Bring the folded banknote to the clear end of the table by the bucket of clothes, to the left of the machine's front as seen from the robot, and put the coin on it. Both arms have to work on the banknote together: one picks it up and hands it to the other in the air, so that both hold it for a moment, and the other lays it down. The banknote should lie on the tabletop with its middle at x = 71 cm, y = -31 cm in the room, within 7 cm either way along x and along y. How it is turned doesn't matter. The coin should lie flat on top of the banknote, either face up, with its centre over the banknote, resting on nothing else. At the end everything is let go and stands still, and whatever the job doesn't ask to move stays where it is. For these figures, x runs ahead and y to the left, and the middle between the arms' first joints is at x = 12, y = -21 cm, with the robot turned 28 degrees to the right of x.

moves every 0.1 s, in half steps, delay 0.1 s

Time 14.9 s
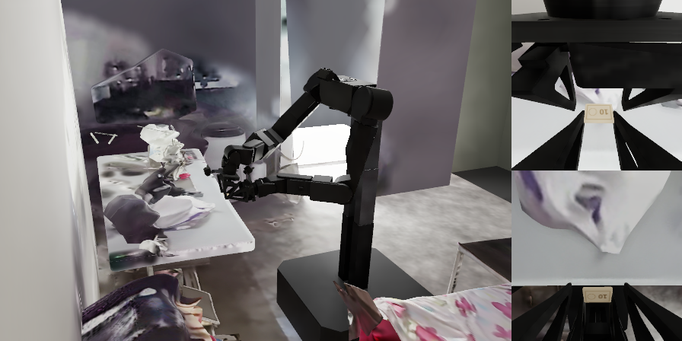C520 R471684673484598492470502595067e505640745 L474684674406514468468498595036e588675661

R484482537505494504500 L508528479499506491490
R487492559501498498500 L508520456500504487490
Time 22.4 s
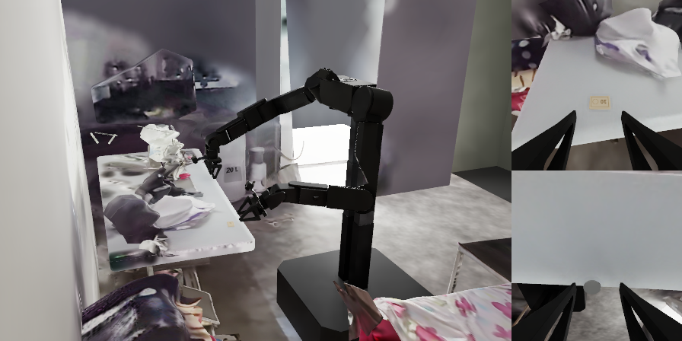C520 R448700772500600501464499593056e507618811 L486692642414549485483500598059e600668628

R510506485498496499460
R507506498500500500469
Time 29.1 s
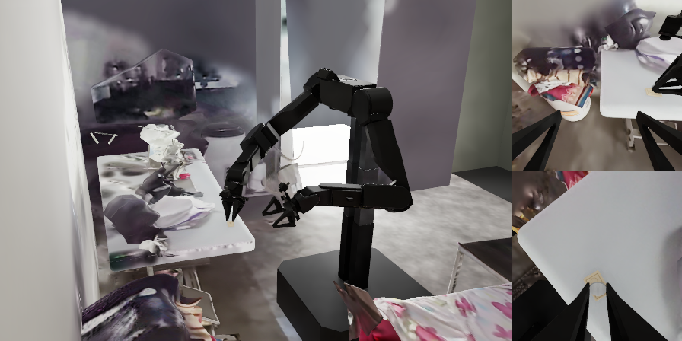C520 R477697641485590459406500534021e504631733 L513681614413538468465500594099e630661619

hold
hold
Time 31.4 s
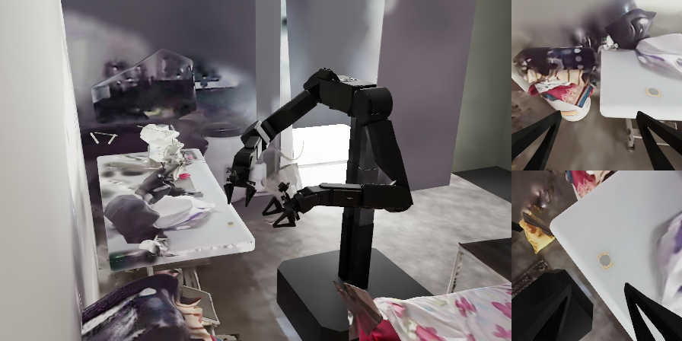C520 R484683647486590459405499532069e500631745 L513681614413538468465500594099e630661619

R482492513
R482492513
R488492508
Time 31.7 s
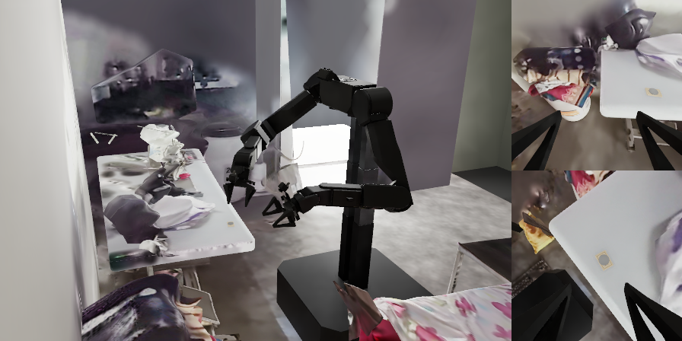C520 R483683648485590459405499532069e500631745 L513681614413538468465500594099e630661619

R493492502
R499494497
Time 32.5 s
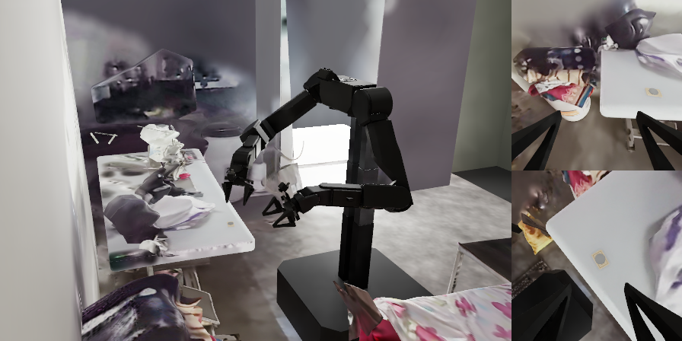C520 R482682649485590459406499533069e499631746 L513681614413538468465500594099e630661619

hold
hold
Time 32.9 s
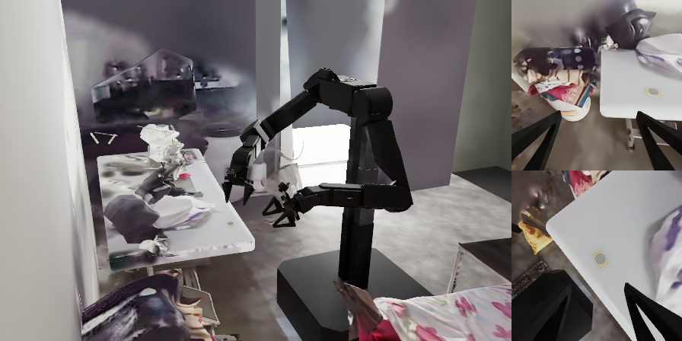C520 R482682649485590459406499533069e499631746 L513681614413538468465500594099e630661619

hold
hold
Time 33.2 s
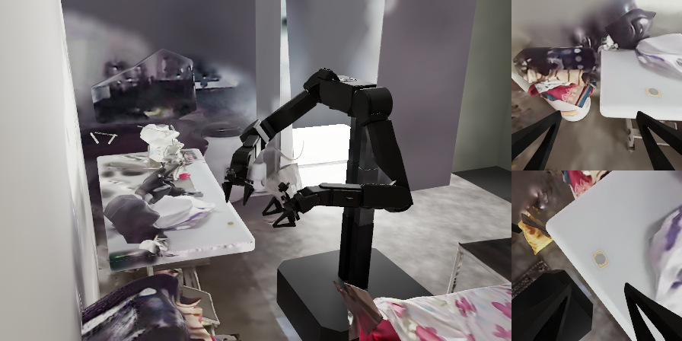C520 R482682649485590459406499533069e499631746 L513681614413538468465500594099e630661619

done
